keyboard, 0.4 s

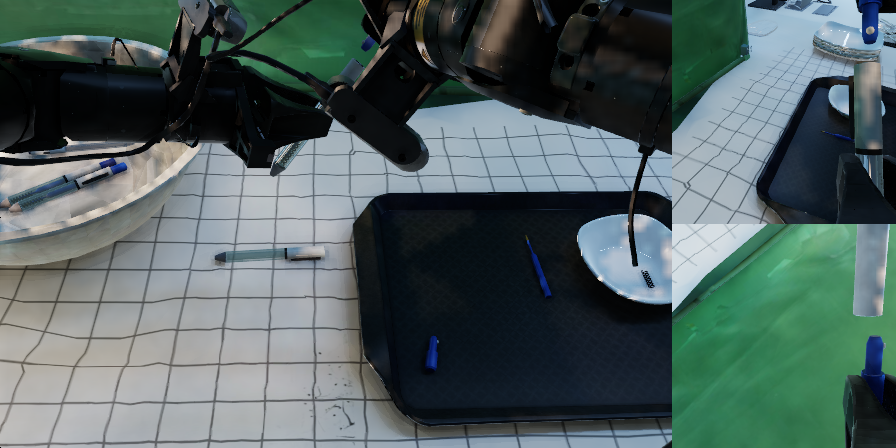R 51 221 427, -20 42 88, -79 -60 11, 10. L -12 298 402, 89 30 35, 38 -8 -92, 13. Camera 518, 2 74 67, 100 -3 0

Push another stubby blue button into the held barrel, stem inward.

R> s1 x10 L> x13
